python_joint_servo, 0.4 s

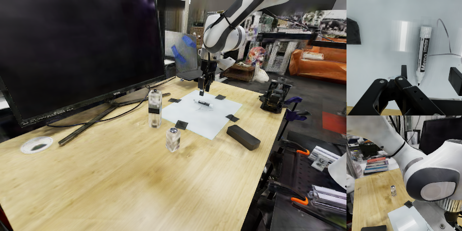R joints -12 28 -4 -112 4 140 -20, 597 -166 71, -1 1 -100, -1 100 1, 63. Camera 281 606 416, 46 -72 -52, -82 -57 5
arm.servo_j([-0.201, 0.489, -0.071, -1.949, 0.071, 2.439, -0.352])
arm.gripper.move(0.063)

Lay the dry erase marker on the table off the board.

arm.servo_j([-0.196, 0.535, -0.075, -1.982, 0.080, 2.529, -0.331])
arm.gripper.move(0.050)
